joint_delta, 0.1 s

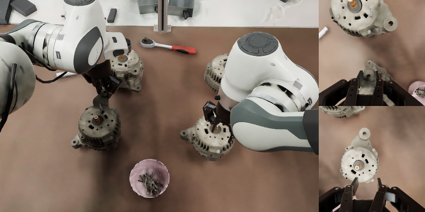R joints 19 4 25 -131 -2 134 79, 374 -168 183, -1 0 -100, -57 -82 0, 48. L joints 103 -34 -131 -106 -30 125 12, 529 183 154, 0 0 -100, -44 -90 0, 33. Camera 0 0 911, 53 1 -84, 2 -100 0

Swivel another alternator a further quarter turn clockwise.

R509499512489499509462501 L502500474515516500625467
